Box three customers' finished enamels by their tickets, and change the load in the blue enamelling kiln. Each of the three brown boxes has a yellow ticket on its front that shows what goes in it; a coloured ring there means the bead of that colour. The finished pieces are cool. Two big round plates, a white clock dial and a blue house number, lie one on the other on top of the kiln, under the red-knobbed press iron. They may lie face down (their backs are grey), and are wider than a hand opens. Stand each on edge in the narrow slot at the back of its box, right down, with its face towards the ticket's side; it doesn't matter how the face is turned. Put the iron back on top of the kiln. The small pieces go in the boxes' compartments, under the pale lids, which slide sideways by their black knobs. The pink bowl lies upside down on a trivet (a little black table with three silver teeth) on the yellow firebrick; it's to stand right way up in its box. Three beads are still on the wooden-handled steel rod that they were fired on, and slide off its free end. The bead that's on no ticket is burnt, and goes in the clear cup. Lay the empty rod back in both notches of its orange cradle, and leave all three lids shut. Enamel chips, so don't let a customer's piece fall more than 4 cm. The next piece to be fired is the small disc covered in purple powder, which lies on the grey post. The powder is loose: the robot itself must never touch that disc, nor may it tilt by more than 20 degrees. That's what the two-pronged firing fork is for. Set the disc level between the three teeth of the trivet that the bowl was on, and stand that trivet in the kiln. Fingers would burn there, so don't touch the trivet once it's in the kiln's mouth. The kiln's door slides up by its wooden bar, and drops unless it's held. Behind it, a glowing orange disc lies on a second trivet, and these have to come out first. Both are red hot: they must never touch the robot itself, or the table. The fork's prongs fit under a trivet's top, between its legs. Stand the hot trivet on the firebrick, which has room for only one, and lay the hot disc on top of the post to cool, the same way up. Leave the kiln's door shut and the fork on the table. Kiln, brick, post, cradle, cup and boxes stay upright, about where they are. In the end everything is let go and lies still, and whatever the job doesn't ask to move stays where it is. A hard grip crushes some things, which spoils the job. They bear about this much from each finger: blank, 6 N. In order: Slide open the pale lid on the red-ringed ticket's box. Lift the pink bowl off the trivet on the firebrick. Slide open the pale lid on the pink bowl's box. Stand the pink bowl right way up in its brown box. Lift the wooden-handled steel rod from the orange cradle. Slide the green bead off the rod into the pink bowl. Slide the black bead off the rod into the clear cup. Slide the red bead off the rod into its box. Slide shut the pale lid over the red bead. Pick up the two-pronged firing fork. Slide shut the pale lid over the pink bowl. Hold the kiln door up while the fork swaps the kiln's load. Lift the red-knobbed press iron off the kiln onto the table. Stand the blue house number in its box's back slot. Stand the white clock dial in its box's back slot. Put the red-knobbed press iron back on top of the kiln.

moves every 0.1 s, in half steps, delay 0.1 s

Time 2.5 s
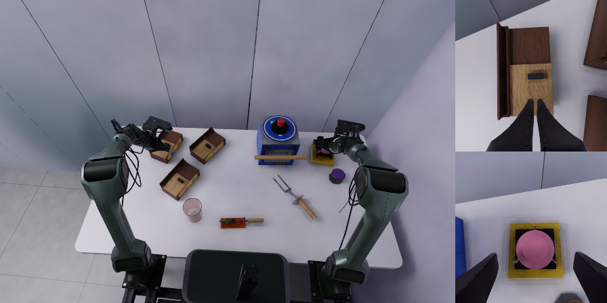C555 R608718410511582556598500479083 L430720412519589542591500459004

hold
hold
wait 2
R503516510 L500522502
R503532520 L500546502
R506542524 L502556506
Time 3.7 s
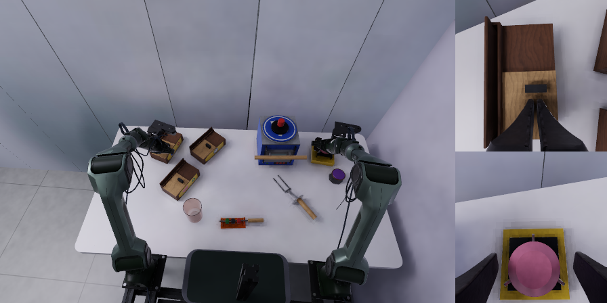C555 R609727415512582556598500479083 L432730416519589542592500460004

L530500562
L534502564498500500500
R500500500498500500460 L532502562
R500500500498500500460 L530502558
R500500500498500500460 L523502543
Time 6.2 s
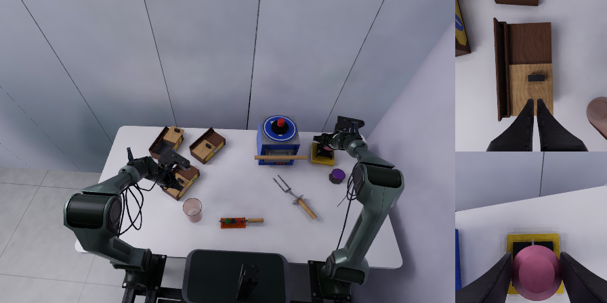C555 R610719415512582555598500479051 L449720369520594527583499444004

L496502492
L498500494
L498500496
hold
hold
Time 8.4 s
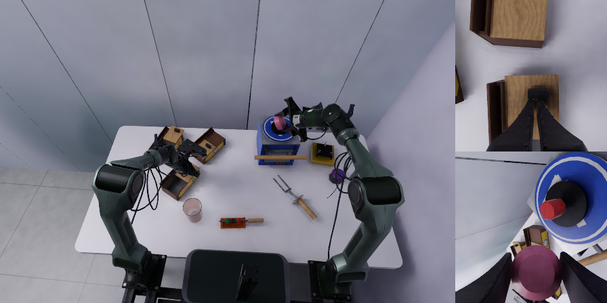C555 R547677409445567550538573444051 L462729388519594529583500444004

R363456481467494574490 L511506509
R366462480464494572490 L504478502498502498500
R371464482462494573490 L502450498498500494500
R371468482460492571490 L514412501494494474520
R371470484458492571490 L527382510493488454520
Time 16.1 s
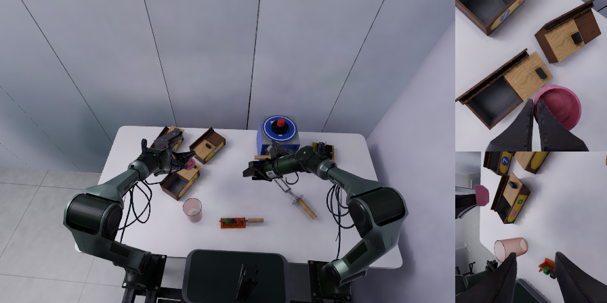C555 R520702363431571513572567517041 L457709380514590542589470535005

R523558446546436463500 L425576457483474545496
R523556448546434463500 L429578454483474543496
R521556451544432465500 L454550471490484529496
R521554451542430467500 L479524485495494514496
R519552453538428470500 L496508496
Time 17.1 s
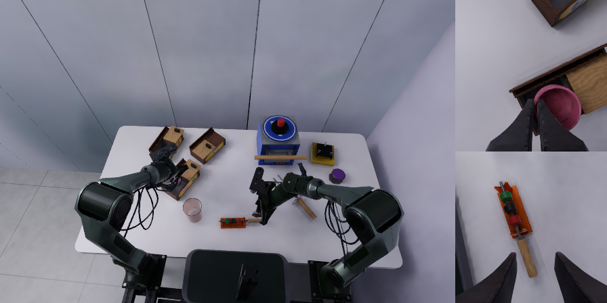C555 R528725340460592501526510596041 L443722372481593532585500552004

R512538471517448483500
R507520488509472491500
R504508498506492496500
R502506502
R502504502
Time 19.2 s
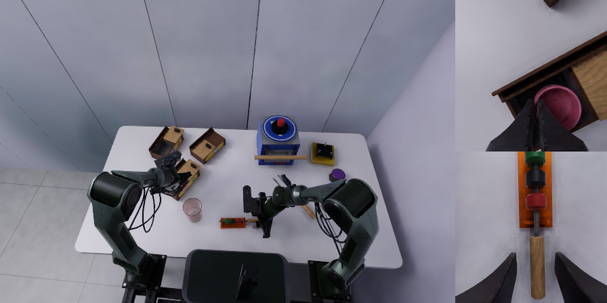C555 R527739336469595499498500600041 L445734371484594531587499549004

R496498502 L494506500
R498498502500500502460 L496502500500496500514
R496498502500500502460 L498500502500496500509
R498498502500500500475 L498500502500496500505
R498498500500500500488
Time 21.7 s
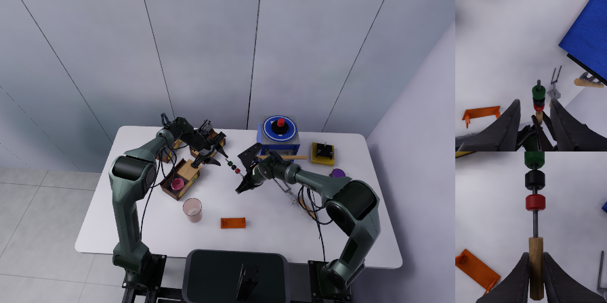C555 R521717366479595524576500565014 L497708387563577494567450555035

R498496502 L502486504
L502492502
L500494502
hold
hold
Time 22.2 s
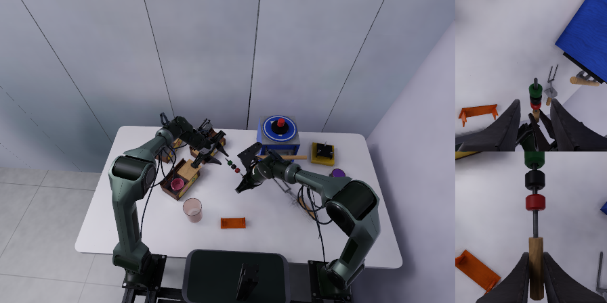C555 R521717366479595524576500565014 L498707387565576495565448556035

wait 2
L512514499
L526530498
L532542502500500504500
L536550500
L528542498
L518528501
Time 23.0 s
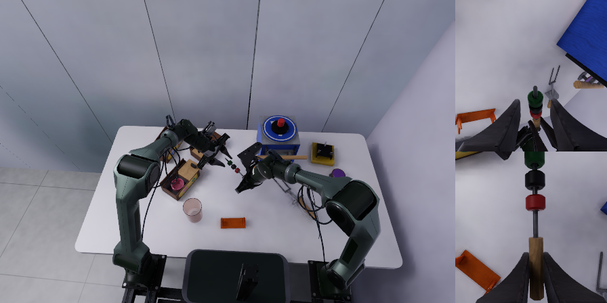C555 R521717366479595525576500565014 L502712387564576494566449555035

L512516501
L508510501
L506510500
L506508500
L506508500502498502465
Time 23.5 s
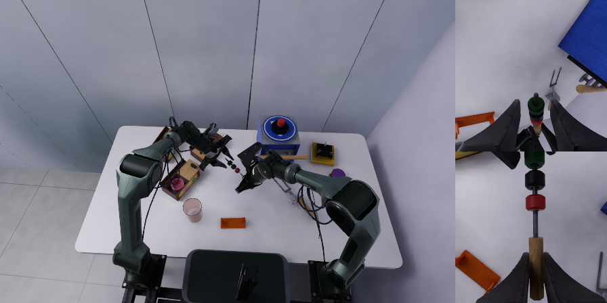C555 R521717366479595525576500565014 L503714387564577494566449555035

L506510500502498502465
L504508500500500502479
L502508498500500500482
L500506498498500500482
L500506498500500500482
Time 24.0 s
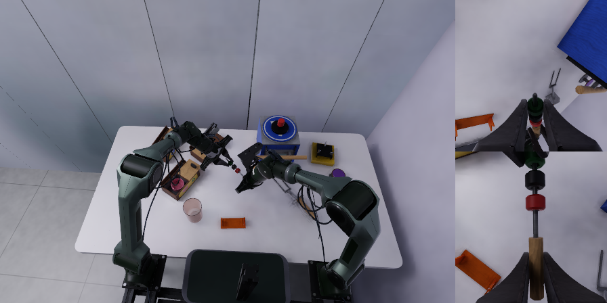C555 R521717366480595524577500564014 L504714387564577495566449555018

L500504500
L500504500
L485504515
L472502530
L463502542
L453500553
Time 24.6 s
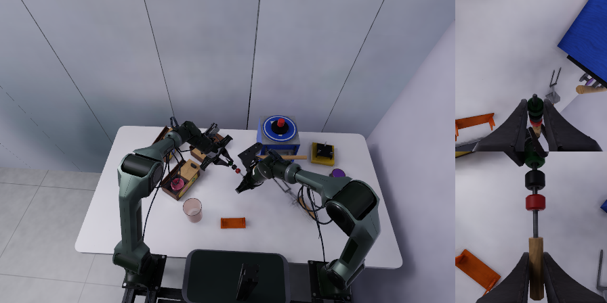C555 R521717366480595524577500564014 L503714388565576493566449555018

L435502554506500508490
L421502551511504511490
L398510502524518525490
L379518454532530538490
R504502498 L373518424539540548490
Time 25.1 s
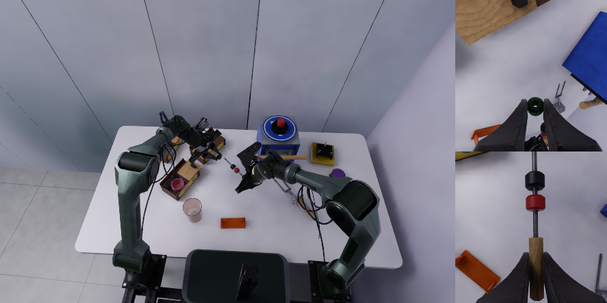C555 R520716366479594525575500566014 L490717394559581496571451550018

R506504498 L375510424545544549490
R504504498 L380508439549546549490
R504504498 L385508451549546549490
R504502498 L390510467549546551490
R504502498 L392508477549546551490
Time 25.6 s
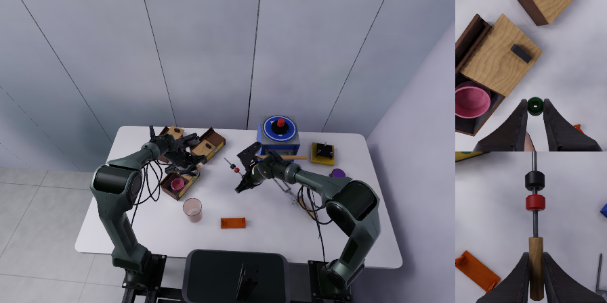C555 R520716366479594525576500565014 L467722378530595507594469512018

R504502498 L401506486547544549490
R504502498 L411504490547544545490
R504502498 L442498500532530530490
L470490506519516517490
L487486509510506507490
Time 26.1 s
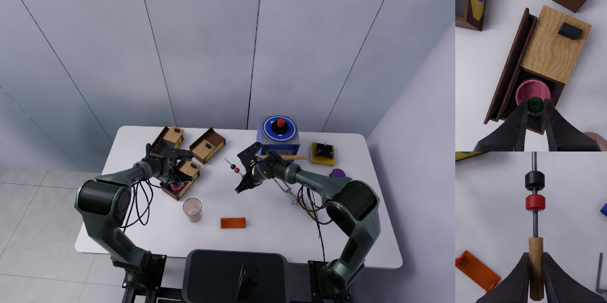C555 R520716366479595525576500565014 L451726373508596527598498481018

L492486506506502504490
L494486504
L496486504
L496490502
L496494500
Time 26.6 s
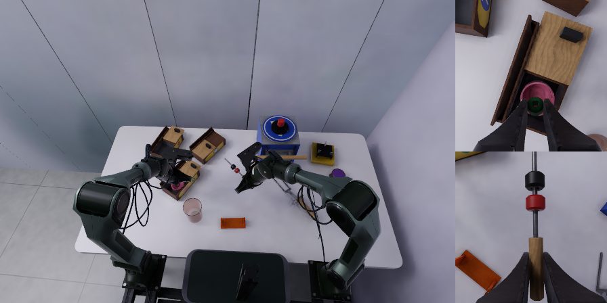C555 R520716366479595525576500565014 L450724374507595530598500479018

hold
hold
hold
hold
hold
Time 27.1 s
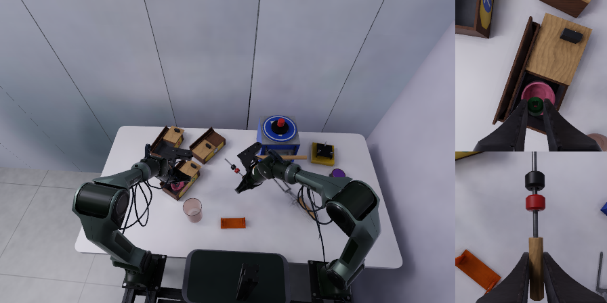C555 R520716366479595525576500565014 L450724374506595530598500479018

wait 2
L500504500500516500490
L500508500500532500490
L502510500500546500490
L504514500500550500490
L506522500498548500490
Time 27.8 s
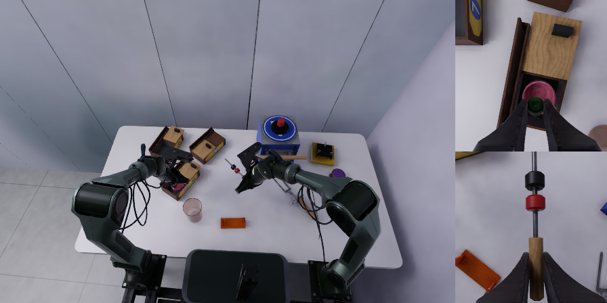C555 R520716366479595525576500565014 L449724374511595529592501462018

L506532498498546500490
L504546498498530500490
L502556500498516498490
L500554502
L498548500
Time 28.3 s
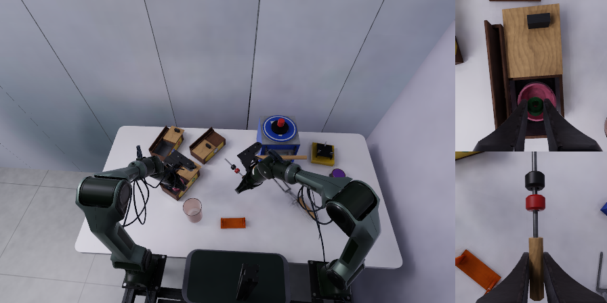C555 R520716366479595525576500565014 L450730374518595525580500440018

L498532500
L498520500
L498514498498496500514
L498512498498496500506
L498512498
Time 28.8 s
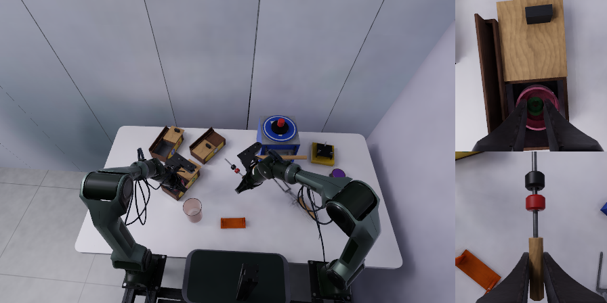C555 R520716366479595525576500565014 L450734374519595525580500440023

L498512496
L498510496
L500506498
hold
hold
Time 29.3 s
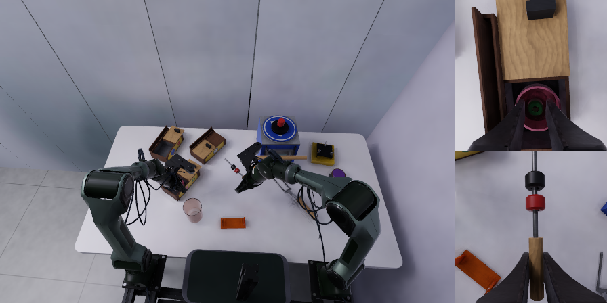C555 R520716366479595525576500565014 L450735374518595525580500440024

hold
L502470500
L504440498
L522412501494492494511
L536396506487486489511
L565400510475470482507
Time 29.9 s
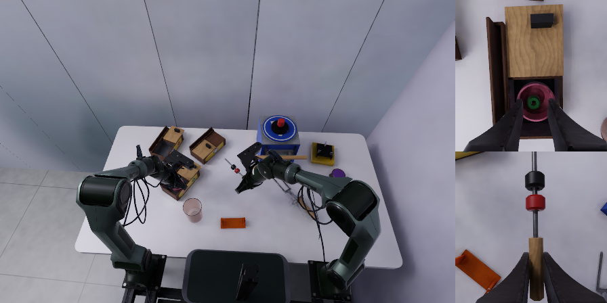C555 R520716366479595525576500565014 L451727374519595523583497445032

L583410511464458474500
L593422510460452470500
L595436508456450471500
L599450508454448469500
L601458508454446469500
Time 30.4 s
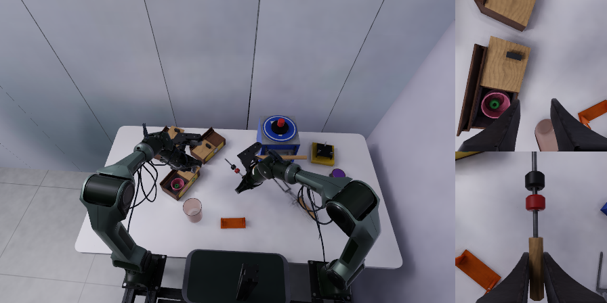C555 R520716366479595525576500565014 L468712378531595509593471477035

L603466508454446467500
L603472510456446467500
L603478510456448467500
L603482512456448467500
L599486512458450469500
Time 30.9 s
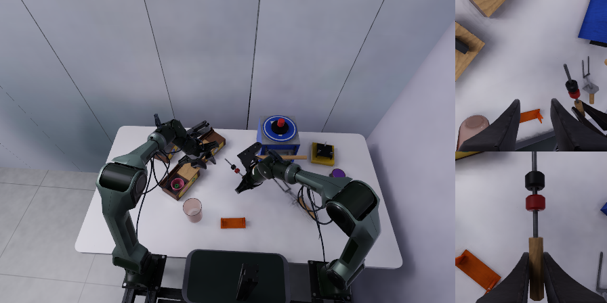C555 R520716366479595525576500565014 L487708382550586498584452527035

L597488510460454468500
L567488508475470480500
L536488504489486489500
L516488505
L508488505
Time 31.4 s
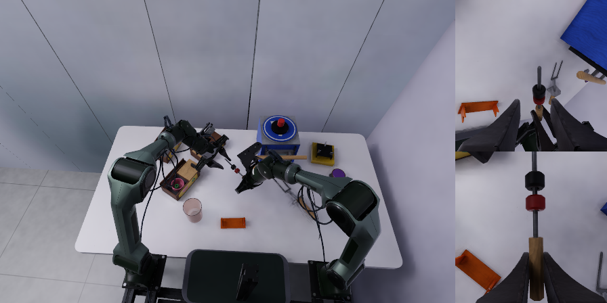C555 R520716366479595525576500565014 L500708383563577494566451557035

L508488503
L508488501
L506490502
L504494500
L502494500
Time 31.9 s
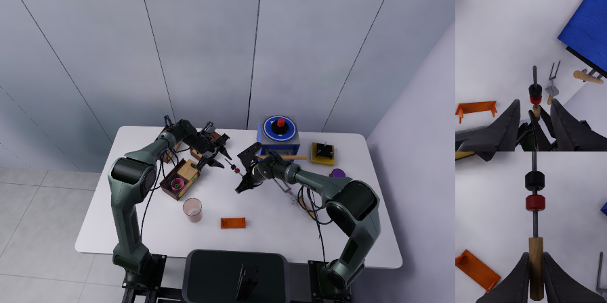C555 R520716366479595525576500565014 L501707383563577495566450556035

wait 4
L512514497
L526530496500500498500
L536544494
L538556492496500498500
L525550490
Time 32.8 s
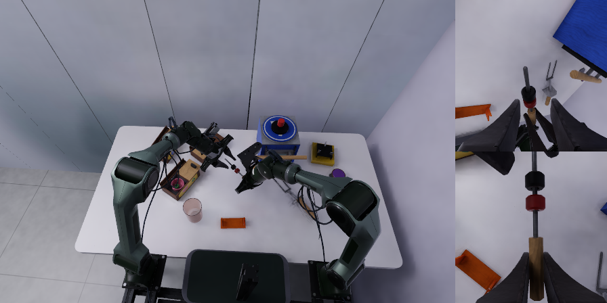C555 R520716366479595525576500565014 L506709383565576496565448555035

L513538491
L504526494
L500518494
L498516494
L496516494
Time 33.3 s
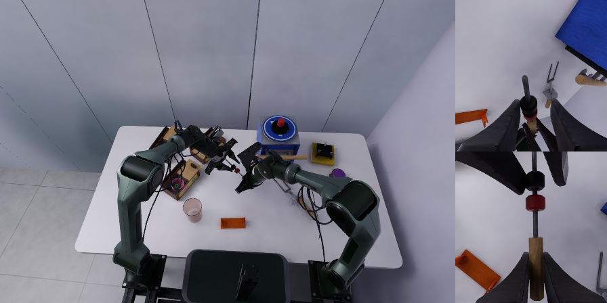C555 R520716366479595525576500565014 L509713383565575495565448555035

L496516492496500502464
L496516492496500502464
L498512496498500502478
L498506498498500500482
L498506498498500500482
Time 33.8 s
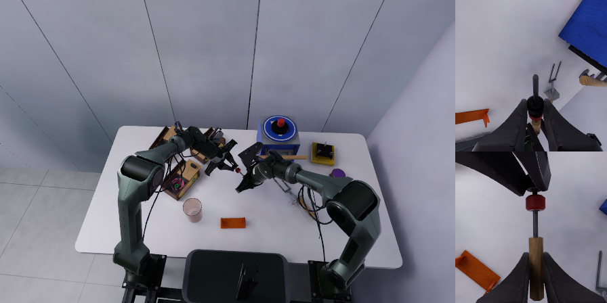C555 R521716366479595525577500564014 L508714382565576494565448556019

L498506498500500500482
L498504500
L498504500
R496500502 L483504517
R496500502 L470502534
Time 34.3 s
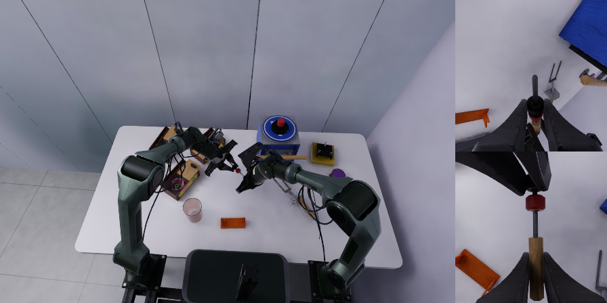C555 R521717366480595524577500564014 L508714382565575494565448556019

R496498502 L461502545
R496496502 L455500553
R496496502 L453498553
R496496502 L455496551
R498496502 L447496553504502504490
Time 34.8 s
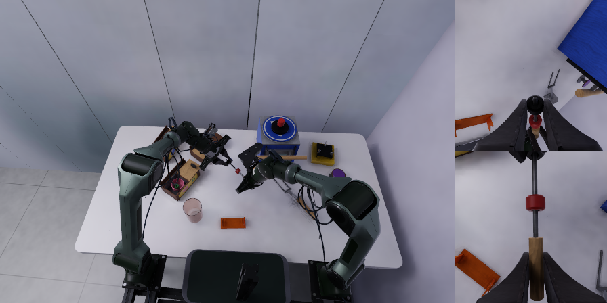C555 R521717366480595524577500564014 L502715389566575493564449557019

R498496502 L441494556504502506490
R498498502 L434484496511514517490
L429474430516528529490
L430464378520540539490
L431456360525546543490
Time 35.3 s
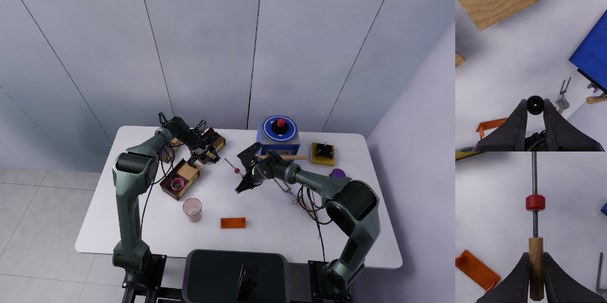C555 R520716366479595525576500565014 L489715389557582492573454550019

L433466358529550546490
L431478358529552548490
L433492366531552552490
L436500372533554552490
L445506391531548548490
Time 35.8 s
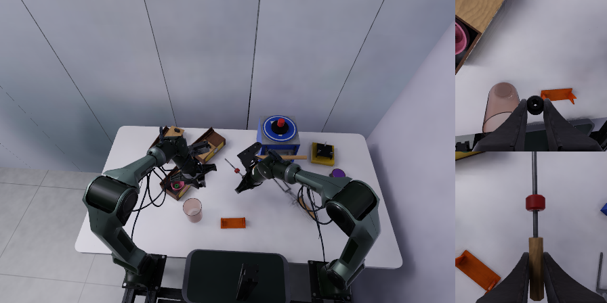C555 R520716366479595525576500565014 L477711357524597491597477512019

L450510407531544544490
L467504448522526529490
L483496483515512513490
L494490504510502503490
L499488508508498499490
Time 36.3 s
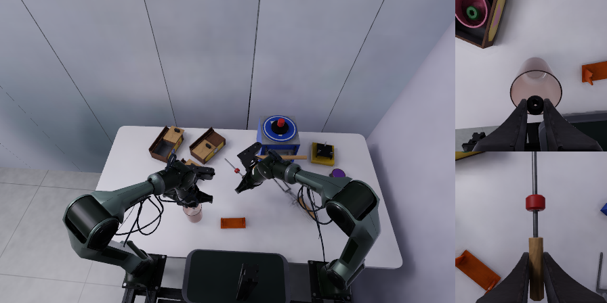C555 R520716366479595525576500565014 L469713342501600500599500487019

L498490506506498500490
L498490506
L498492504
L500494502
hold
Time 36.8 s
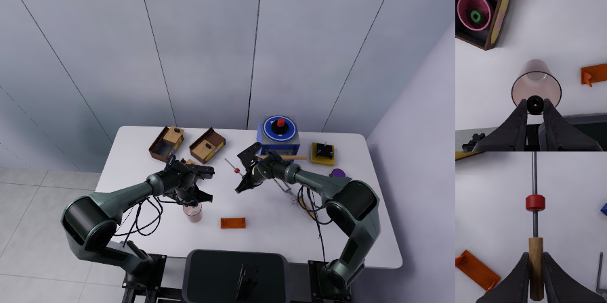C555 R520716366479595525576500565014 L469712343501600503599500487019

hold
hold
hold
L500522502
L502542504
L500562504
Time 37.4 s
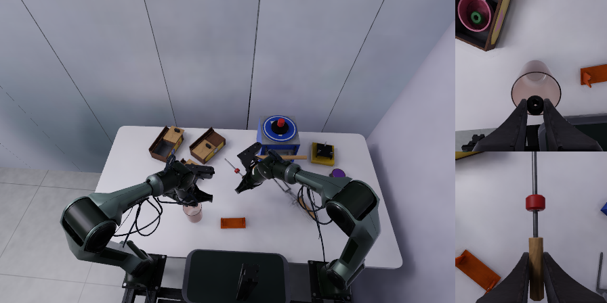C555 R520716366479595525576500565014 L470713343501600504599499487019

L498572504
L498566502
L498556502
L496536502
L496522500
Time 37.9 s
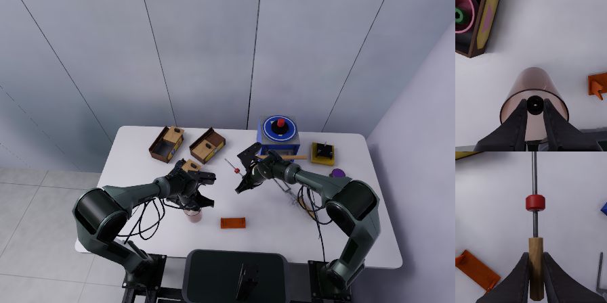C555 R520716366479595525576500565014 L470724343502600504599499486019

L494512500498498502514
L494512498498498502506
L494512498
L494510498
L496508498
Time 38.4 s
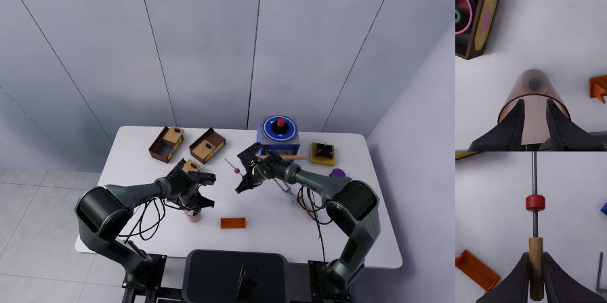C555 R520716366479595525576500565014 L470725343501600505599499487025

L496506498
hold
hold
hold
L500472500
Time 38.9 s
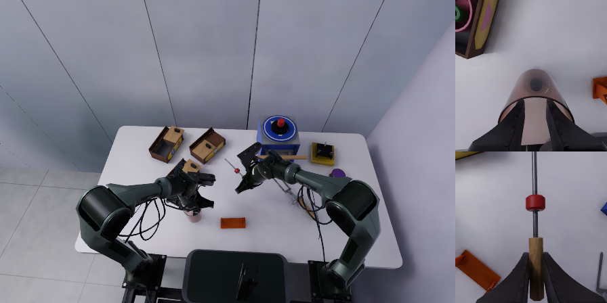C555 R520716366479595525576500565014 L470726343501600504599500487025

L502444498
L508418505498494494500
L515402513495488488500
L536424528486474473511
L550448537479462459511
L570466554477456449506
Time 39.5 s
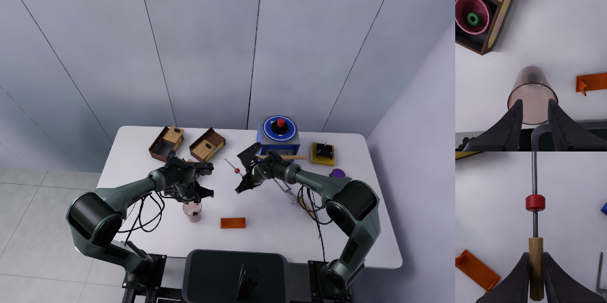C555 R520716366479595525576500565014 L472713346507600500600493498032

L584476567475456447500
L597476582475456447500
L606474594475456445500
L610472599477456447500
L611470603477458449500
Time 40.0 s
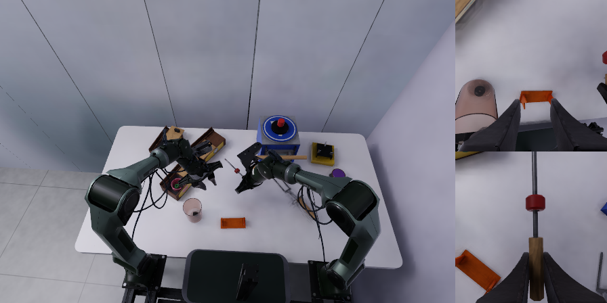C555 R520716366479595525576500565014 L488711363541591492587464534035

L598470592481464457500
L587472579484470461500
L557476546490482475500
L531480522495492484500
L516480507499498492500
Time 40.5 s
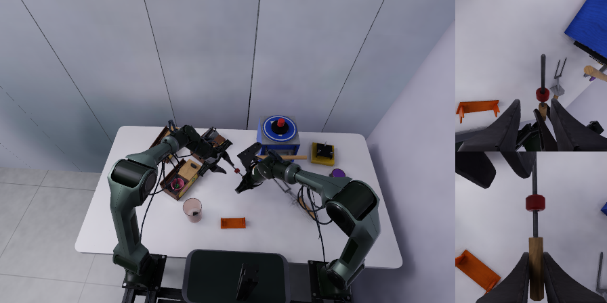C555 R520716366479595525576500565014 L503709379562578494567451556035

L512482505500500494500
L510482503500500494500
L510482503
L508486499
L506490500
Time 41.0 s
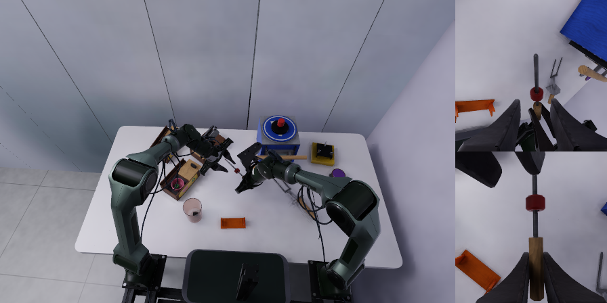C555 R520716366479595525576500565014 L504708379564577494565450557035

L502494500
L500496500
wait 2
L514514497
L530528492500502498500
L538540492
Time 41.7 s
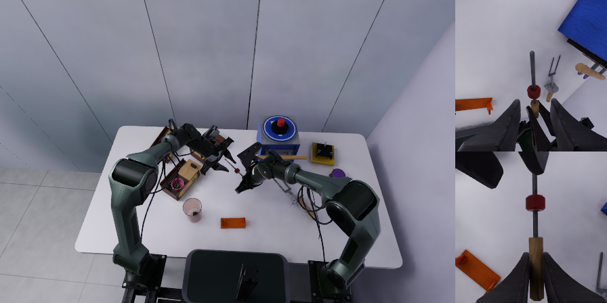C555 R520716366479595525576500565014 L505708379565576494565449557035

L541550489
L529544490
L520534493498500500500
L510524495
L504518496
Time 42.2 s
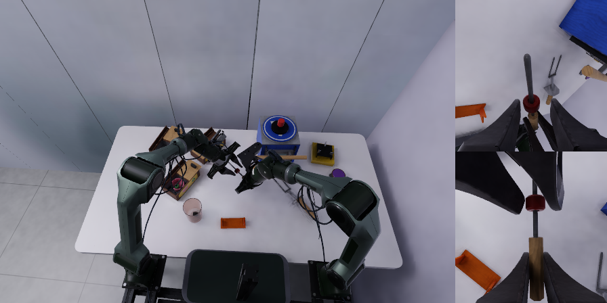C555 R520716366479595525576500565014 L511713378566575493564449557035

L502514494
L502512494
L502512494500502502465
L502512494500502502465
L502510496500500502479
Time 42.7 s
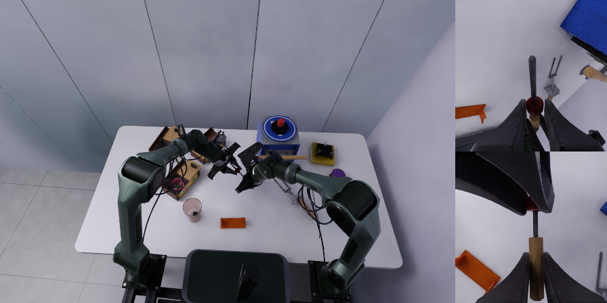C555 R521716366479595525577500564014 L512714378566575493564449557020

L500506498500500502482
L500506498500500502482
L500504498500500502482
R496498502
R496498502
